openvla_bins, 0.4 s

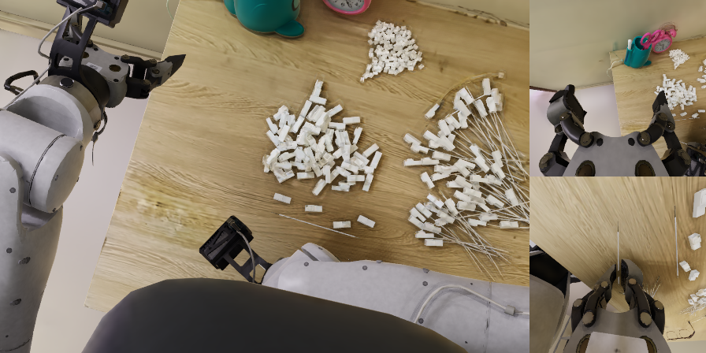R 24 156 1005, -8 10 99, 68 -72 13, 7. L -162 -171 842, 30 -63 71, 92 38 -5, 121. Camera 1041, 0 -18 -98

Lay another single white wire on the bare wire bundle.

128 130 135 128 128 128 17 128 128 128 128 128 128 255
